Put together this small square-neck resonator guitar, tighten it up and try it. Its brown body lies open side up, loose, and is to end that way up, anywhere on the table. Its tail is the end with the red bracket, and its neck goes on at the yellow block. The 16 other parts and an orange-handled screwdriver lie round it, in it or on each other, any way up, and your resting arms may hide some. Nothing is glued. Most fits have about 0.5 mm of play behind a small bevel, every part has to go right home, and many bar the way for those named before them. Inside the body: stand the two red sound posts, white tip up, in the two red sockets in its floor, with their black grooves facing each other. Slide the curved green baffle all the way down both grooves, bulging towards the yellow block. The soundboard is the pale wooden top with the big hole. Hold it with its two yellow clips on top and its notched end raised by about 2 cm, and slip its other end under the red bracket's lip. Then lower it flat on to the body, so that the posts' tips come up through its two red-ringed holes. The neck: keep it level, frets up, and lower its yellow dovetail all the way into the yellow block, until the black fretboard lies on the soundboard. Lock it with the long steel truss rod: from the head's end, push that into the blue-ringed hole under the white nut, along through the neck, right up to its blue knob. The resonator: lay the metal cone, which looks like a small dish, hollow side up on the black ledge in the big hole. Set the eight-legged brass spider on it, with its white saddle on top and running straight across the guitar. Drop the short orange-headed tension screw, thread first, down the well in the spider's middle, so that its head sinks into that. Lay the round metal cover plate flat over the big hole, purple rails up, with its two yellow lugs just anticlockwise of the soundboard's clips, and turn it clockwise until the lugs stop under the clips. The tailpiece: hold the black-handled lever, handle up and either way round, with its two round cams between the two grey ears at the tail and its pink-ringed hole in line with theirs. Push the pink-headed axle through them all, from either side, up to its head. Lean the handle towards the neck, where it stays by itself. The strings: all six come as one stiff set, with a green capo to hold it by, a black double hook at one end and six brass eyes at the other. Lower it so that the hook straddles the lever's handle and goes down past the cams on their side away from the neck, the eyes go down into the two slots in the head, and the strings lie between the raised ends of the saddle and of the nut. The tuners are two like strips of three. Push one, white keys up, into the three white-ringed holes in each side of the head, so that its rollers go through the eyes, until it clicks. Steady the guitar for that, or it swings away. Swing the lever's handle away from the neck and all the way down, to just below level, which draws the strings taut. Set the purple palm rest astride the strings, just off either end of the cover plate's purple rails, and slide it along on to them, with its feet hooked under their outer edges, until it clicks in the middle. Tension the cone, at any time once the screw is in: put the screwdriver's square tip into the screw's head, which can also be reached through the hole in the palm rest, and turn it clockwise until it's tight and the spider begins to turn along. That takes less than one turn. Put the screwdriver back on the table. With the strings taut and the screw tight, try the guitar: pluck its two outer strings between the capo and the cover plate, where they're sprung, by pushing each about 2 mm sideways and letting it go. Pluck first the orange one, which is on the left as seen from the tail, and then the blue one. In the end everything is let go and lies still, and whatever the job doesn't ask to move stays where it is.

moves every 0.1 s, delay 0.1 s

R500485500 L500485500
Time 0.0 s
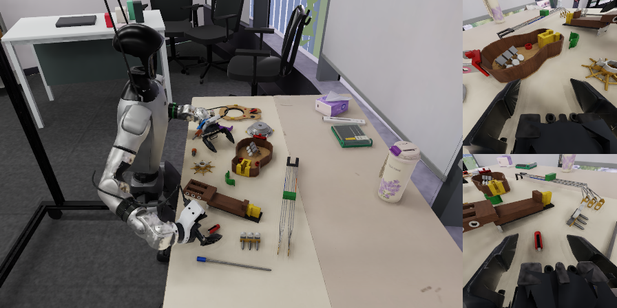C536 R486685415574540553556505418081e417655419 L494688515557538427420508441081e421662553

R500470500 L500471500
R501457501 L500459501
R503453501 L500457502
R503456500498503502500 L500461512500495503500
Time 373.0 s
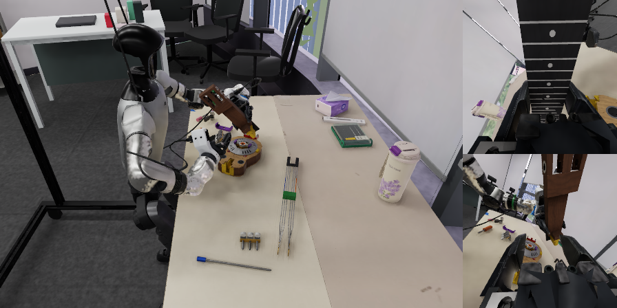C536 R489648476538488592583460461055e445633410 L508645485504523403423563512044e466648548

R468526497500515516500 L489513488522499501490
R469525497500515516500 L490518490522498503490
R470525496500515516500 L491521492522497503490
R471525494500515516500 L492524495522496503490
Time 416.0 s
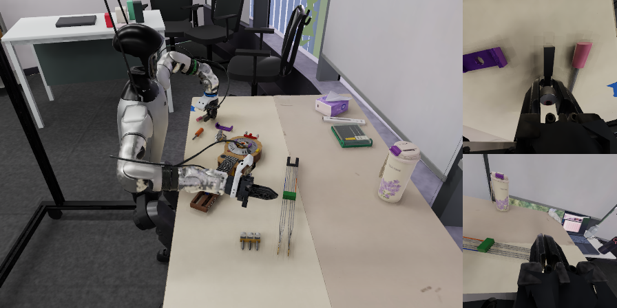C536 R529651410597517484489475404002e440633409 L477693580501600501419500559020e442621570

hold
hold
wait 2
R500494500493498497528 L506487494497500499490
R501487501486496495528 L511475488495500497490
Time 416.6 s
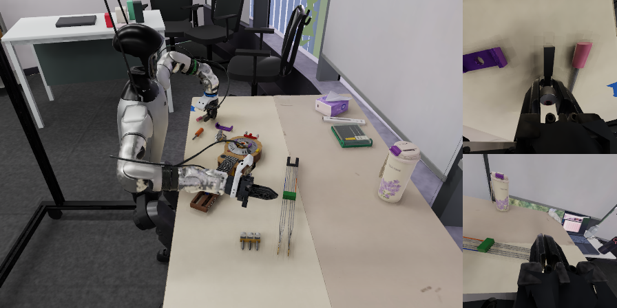C536 R529651410598516485489474404013e440632409 L478692580501600502419500559020e442621570

R501488501487496496517 L511475487495500497490
R500492501488496498500 L514478480493501496490
R501492503489495497500 L519480473490502495490
R501490504487494497500 L524477468488503493490
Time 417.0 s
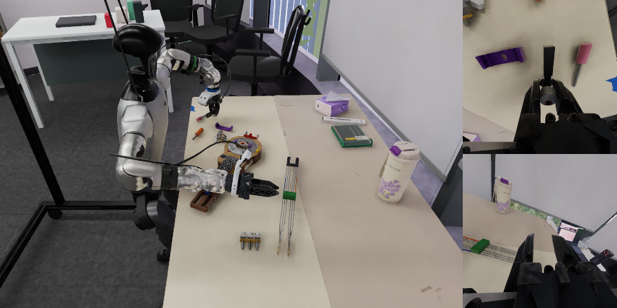C536 R530645411599508488493460409029e440631409 L482684574505600495419507559020e442618570

R500495502491496498500 L517484478492502495490
R500494504491495498500 L516486474491504495490
R500494506490494498500 L518485469489505494490
R500494507488493498500 L523481461487506492490
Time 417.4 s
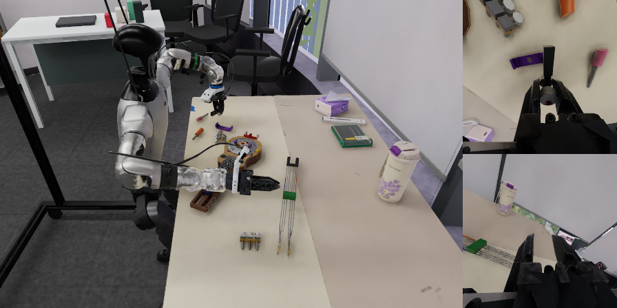C536 R530642413600503495497449414029e440629409 L488679566510598485422517560020e443618570

R500497505491496499500 L516486472490504494490
R499497506491495499500 L515488471490505495490
R499496509490494499500 L516488466489506494490
R499495511488492499500 L519486458487508493490
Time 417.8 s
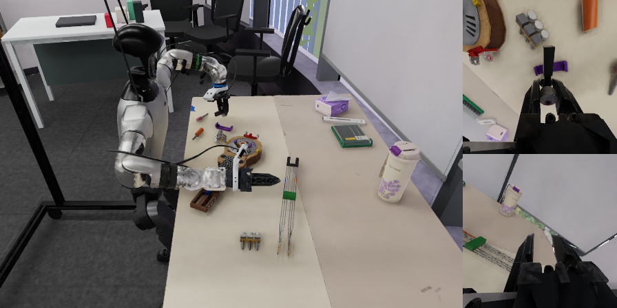C536 R530640415600500501501439421029e440628408 L493676556514595473427528562020e446619570

R499498513488491499500 L517486457487509492490
R499498515488490499500 L517487455486509492490
R499498514488491499500 L515487456487509493490
R498500515488491500500 L513485455486509493490
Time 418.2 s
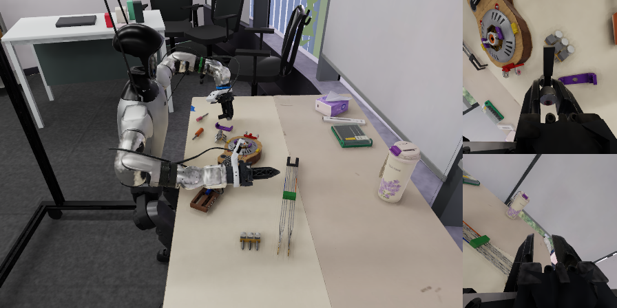C536 R529639421599500513509429431029e440627408 L498673543517590459435541564020e449622569

R497501516488490500500 L512484455486509493490
R496502516489490501500 L510484456486508493490
R496503517489490501500 L509483455486509493490e509513496
R496504518489490501500 L507482455485509493490e509514496
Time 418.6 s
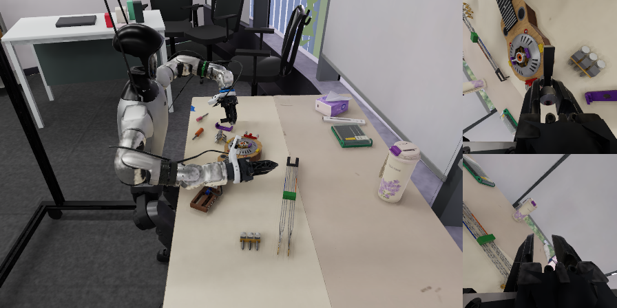C536 R528638426597502524516420443029e440625408 L501670529517582445444554563020e453625567

R496505518489490501500 L506481456486509493490
R494506519489489502500 L504482458486508492490
R493507519489488503500 L502484455486508492490
R493508519490489503500 L502485457486507492490
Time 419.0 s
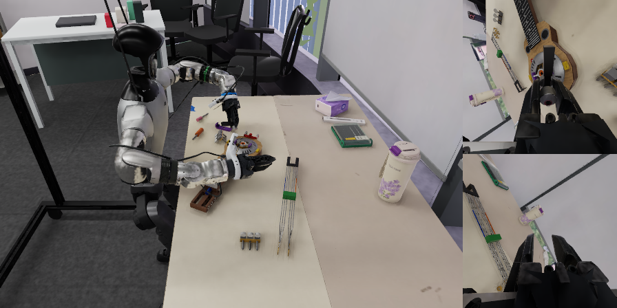C536 R527639433593507537524413457029e441625409 L503666514517570431454567558020e456629565

R493509519490489502500 L500489457486507492490
R492510520489488503500 L499491457485506492490
R492509519490489503500 L498492461486506492490
R490511520490488503500 L498494461485505491490
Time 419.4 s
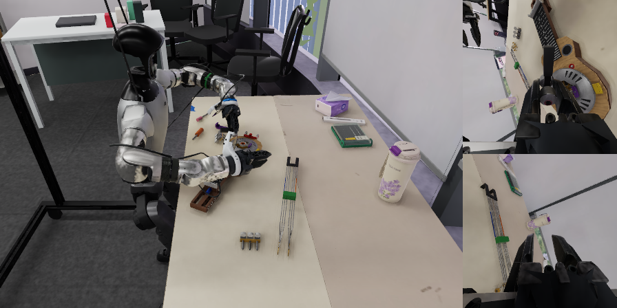C536 R524641440587515548531409473029e441624409 L502665500516558420463579549020e459635563

R489513522490487504500 L497495459484504490490
R491511518491489503500 L497496465486503491490
R489512520491488504500 L499493480492502494490
R486514524489486504500 L500492492496501496490
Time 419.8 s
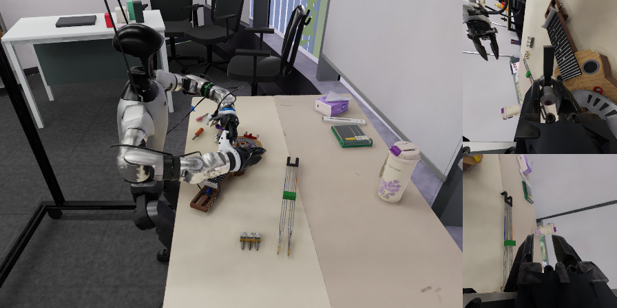C536 R521644446579524557536407489029e442624409 L501666490517545412470587539020e460640560

R483515528487484504500 L500492496498501498490
R482516529487483504500 L500492496498501498490
R481516528487483504500 L499492496498501498490
R480516529487482504500 L499492496498501498490
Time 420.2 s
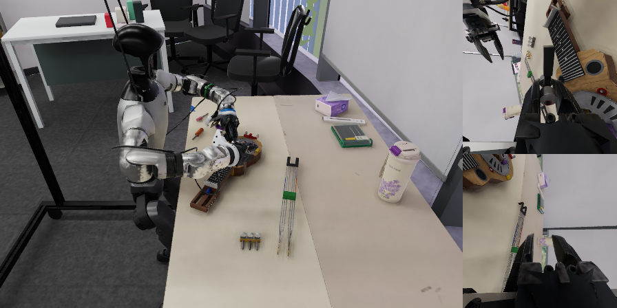C536 R515648456565536567539409512029e444625409 L502666489518544412471588538020e460641560

R480515528486482504500 L499493496
R479514528486482503500 L500496498
R479513526486483502500 L500498499
R478512525486483502500 L500498499
